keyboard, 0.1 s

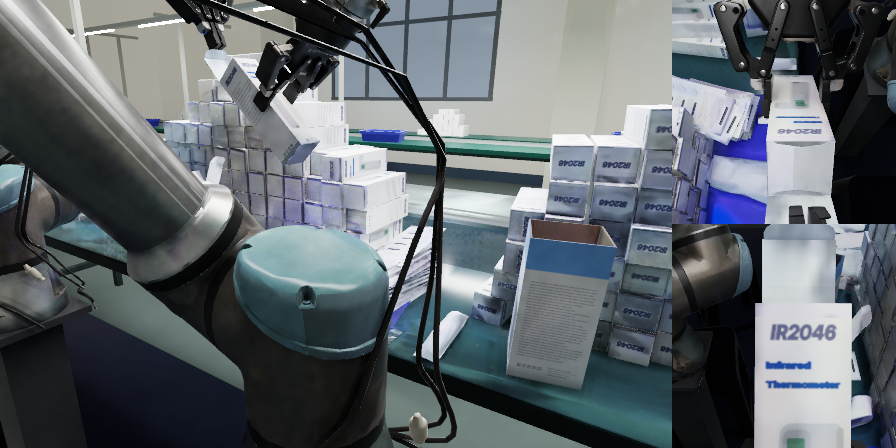R -92 8 664, -59 71 39, 55 0 83, 48. L -188 -81 727, 34 91 -22, -55 0 -83, 6. Camera 347, 0 29 96, 100 0 0

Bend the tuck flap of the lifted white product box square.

R> x1
